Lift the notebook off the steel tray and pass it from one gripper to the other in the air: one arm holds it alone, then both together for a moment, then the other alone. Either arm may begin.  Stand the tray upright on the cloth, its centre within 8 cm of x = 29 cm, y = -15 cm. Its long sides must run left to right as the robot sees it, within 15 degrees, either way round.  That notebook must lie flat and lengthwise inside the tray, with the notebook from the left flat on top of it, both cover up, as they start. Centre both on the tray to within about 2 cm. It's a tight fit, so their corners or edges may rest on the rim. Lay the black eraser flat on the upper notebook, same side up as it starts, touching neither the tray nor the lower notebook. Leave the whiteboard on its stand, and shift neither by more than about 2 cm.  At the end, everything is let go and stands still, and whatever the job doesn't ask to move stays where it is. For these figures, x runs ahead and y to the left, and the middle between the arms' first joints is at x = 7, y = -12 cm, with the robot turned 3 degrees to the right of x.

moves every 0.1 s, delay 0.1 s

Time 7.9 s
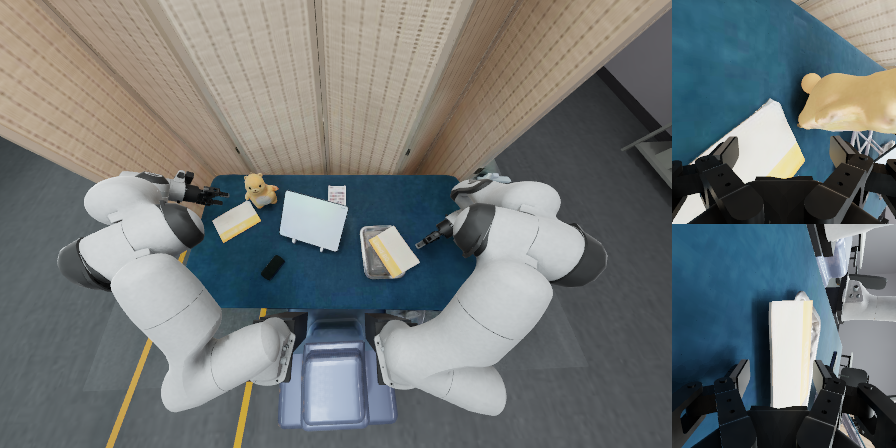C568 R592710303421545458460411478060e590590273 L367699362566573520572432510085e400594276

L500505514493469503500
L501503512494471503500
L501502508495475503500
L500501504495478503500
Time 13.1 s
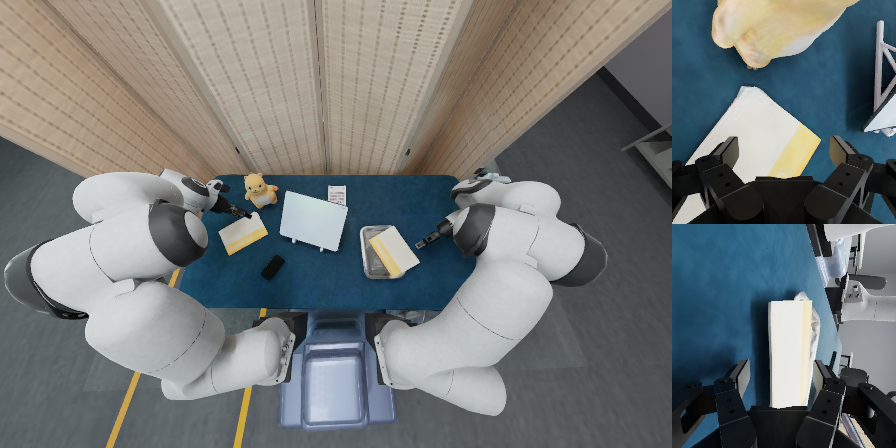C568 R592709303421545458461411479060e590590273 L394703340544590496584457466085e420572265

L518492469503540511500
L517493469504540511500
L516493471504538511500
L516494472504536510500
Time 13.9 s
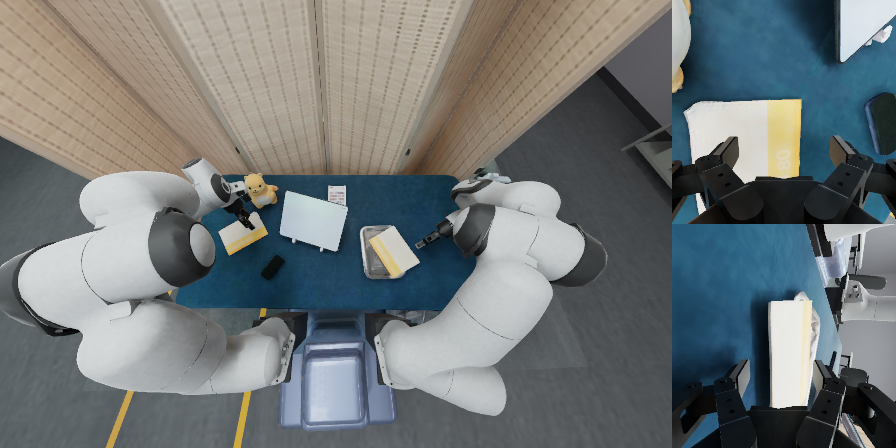C568 R592709303421545458461411479060e590590273 L403701331518596477550471419085e428566259

L507495482503518504500
L505496483503515503500
L503496485503511503500
L502496487502509502500
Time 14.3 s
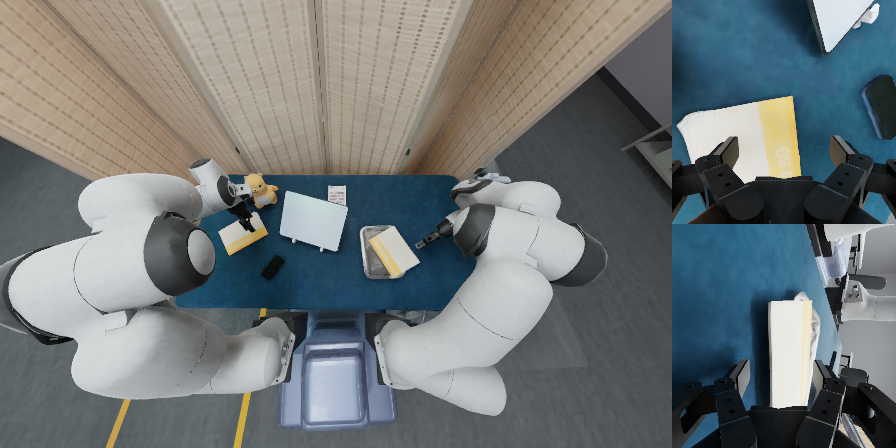C568 R592709303421545458461411479060e590590273 L404701329512596476540473412085e429565257

L502496488502507502500
L502496489502507502500
L502496489502506502500
L502496489502506502500
L503496489502506502500
L503497489502506502500
L502497489502506502500
L502497489502506502500
L502497489502506502500
L502497489502506502500
L502497489502506502500
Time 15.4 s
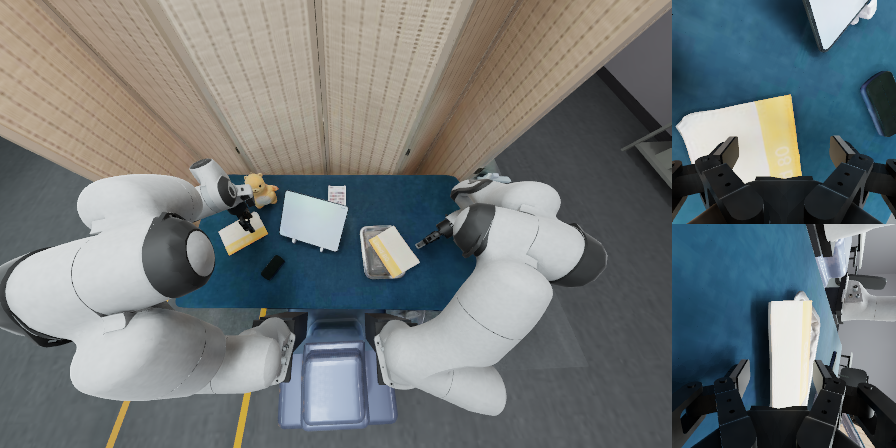C568 R592709303421545458461411478060e590590273 L404701328511596476538474411085e429564256

L503497489502505501500
L503497489501503500500
L501498492
L498500495
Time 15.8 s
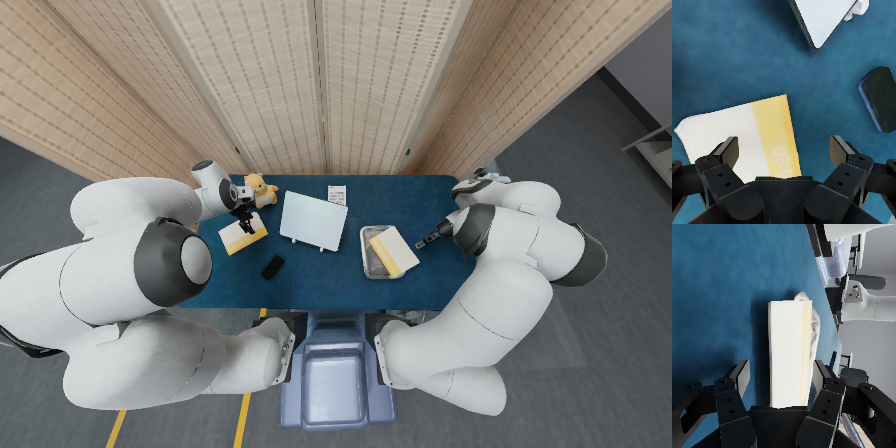C568 R592709303421545458461411478060e590590273 L405700327509597478535476409085e430563254

L497501497
L497502497
L497503497
L497503497
L497502498
L497502498
L497502498
L497502498
L501506502501500499500
L506510505502500496500
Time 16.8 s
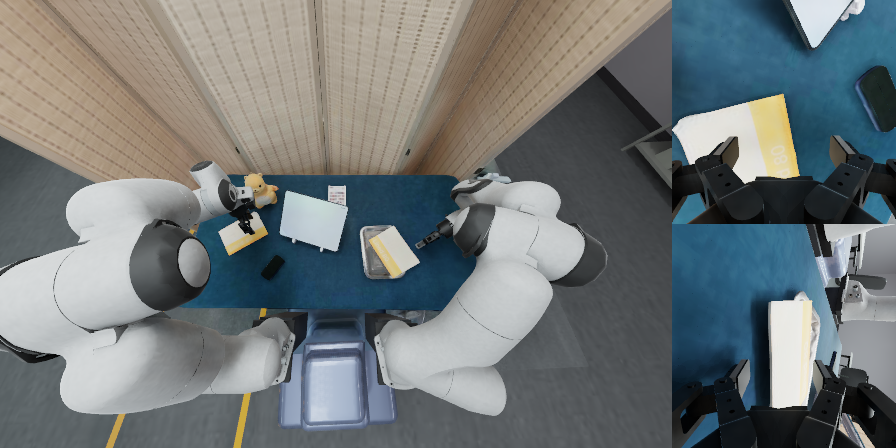C568 R592709303421545458461411478060e590590273 L405699326509597478535476409085e430562253

L515518514505498491500
L525526522508496486500
L527535527508496485500
L525541527508496485500
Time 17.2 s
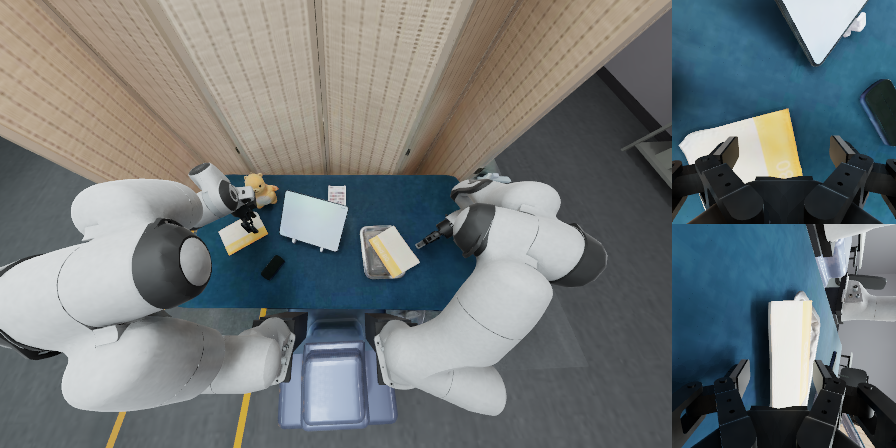C568 R592709303421545458461411478060e590590273 L410701329517597484533479408085e430563255

L516544521505496489500
L509544518503497492500
L503537515501498495500
L501530514501498496500
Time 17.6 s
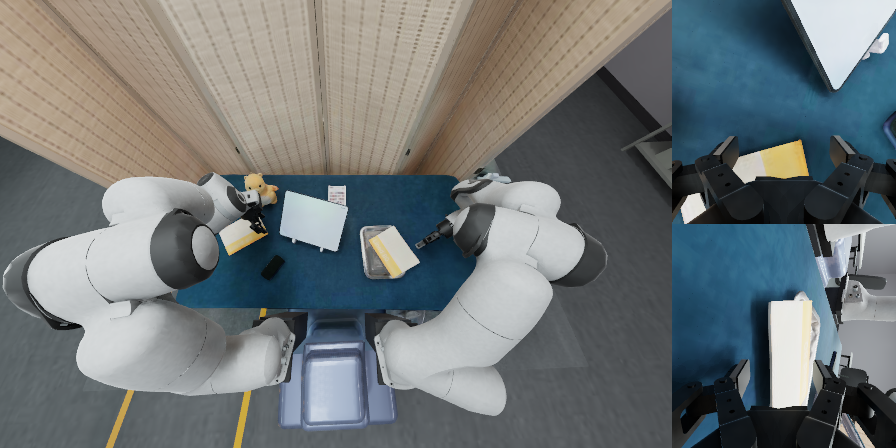C568 R592709303421545458461411478060e590590273 L415712332526596490533481408085e429567261

L501524513500498496500
L501519512501498496500
L501518511501498496500
L501517510501498497500
